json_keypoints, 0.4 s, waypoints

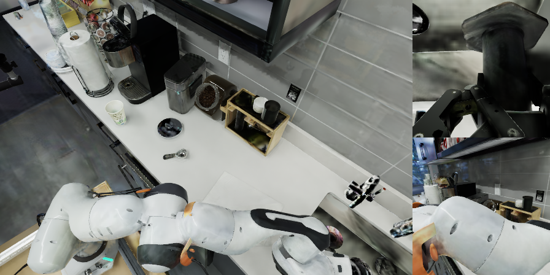R 674 -561 0, 72 5 -69, -4 100 2, 52. Camera 201 -421 956, 37 45 -81, 77 -64 0
{"arm": {"points": [586.8, -566.7, 82.3, 675.2, -597.3, -1.1, 672.3, -525.2, 0.7]}}

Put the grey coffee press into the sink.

{"arm": {"points": [590.3, -572.3, 30.9, 680.1, -584.7, -49.3, 679.0, -552.9, -49.2]}}
